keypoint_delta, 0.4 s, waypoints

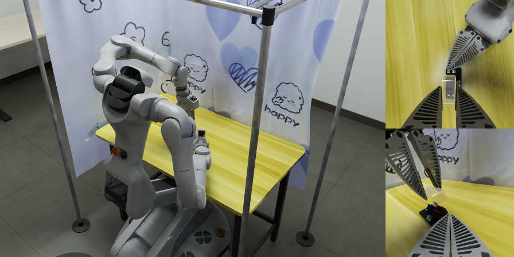R 24 1220 1691, -7 34 94, 99 10 3, 0. L -17 1159 1729, 16 99 5, -70 15 -70, 32. Camera 1239, 0 56 83, 100 0 0

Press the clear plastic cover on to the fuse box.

R500500500 L500510499503499503496501496
